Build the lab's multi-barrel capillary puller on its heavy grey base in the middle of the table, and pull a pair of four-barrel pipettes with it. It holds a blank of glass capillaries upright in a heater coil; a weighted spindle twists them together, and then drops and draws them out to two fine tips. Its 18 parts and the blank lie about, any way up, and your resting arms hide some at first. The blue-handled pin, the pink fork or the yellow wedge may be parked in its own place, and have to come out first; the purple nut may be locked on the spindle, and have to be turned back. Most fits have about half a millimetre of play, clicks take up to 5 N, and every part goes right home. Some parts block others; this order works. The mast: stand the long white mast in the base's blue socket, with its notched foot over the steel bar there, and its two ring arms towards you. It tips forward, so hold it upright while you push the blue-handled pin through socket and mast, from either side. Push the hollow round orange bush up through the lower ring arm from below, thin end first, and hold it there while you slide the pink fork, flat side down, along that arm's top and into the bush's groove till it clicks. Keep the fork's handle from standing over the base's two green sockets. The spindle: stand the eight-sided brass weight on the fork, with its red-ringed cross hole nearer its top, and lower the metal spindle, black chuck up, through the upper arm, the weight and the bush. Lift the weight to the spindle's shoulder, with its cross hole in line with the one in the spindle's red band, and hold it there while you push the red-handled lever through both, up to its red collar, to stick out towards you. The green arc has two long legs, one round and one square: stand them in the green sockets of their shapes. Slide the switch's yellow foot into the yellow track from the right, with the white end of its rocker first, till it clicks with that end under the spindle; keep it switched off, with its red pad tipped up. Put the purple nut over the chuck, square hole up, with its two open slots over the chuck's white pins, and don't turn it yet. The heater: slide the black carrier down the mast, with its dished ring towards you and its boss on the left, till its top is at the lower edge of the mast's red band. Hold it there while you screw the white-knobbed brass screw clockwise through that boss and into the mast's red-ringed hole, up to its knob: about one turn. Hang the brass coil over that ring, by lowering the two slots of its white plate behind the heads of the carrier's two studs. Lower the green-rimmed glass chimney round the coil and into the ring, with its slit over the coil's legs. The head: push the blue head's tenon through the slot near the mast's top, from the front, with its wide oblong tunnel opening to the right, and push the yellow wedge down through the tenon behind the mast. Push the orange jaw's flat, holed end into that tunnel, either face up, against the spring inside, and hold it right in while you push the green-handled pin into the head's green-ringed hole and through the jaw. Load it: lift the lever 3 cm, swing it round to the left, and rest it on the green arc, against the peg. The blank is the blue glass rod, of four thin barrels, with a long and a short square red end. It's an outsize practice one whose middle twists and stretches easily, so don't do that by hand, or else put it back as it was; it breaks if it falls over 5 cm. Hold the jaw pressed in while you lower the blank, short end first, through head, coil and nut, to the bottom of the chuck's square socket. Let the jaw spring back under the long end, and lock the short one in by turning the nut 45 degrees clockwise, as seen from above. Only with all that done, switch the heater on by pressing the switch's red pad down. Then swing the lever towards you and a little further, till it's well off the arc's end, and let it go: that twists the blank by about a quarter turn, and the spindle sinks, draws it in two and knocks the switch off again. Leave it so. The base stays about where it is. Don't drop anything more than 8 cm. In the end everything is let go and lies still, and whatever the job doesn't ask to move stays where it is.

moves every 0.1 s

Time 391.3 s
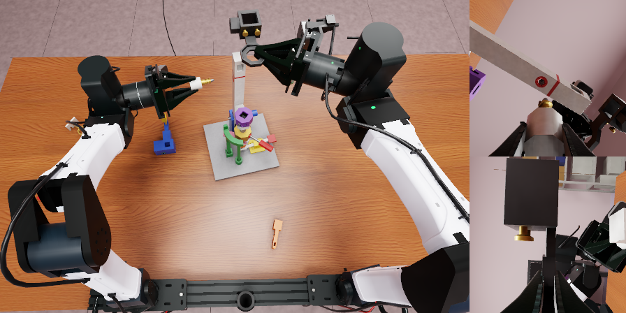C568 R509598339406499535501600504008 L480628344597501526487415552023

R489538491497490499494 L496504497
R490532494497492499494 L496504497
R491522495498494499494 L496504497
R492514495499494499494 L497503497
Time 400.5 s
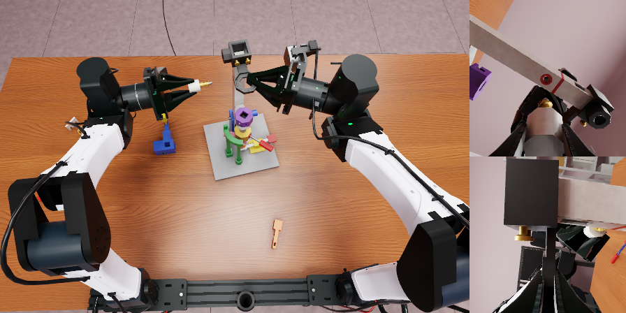C568 R506612336404498528501599511008 L479630343597501524488415552023

R500506507495502500494
R501507507494502500494
R503508508493502500494
R502509506492501500494
R500511503491499499494
R499511502491498499494
R499511501491498500494
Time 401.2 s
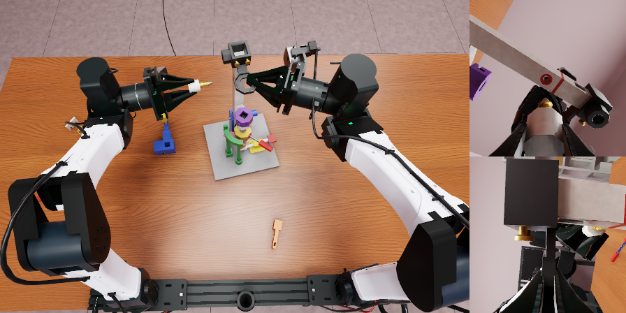C568 R506613336404499528502600509008 L479630343597501524488415552023

R500509501494498500494
R500508501495498500494
R500508501495498500494
R500508501495498500494
R500508501495498500494
R500508501495498500494
R500508501495498500494
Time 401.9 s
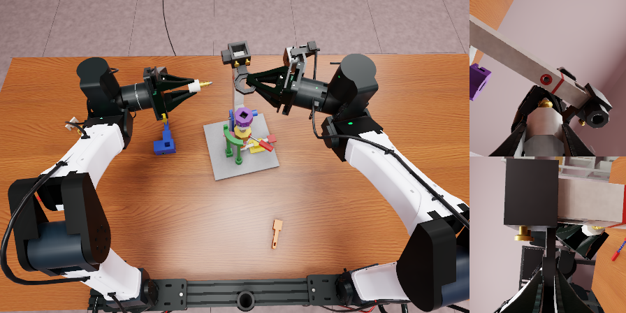C568 R506613336404499527501600508008 L479630343597501524488415552023

R499508500495499500494
R499507500496499500494
R500506500496499500494
R500506501497499499494
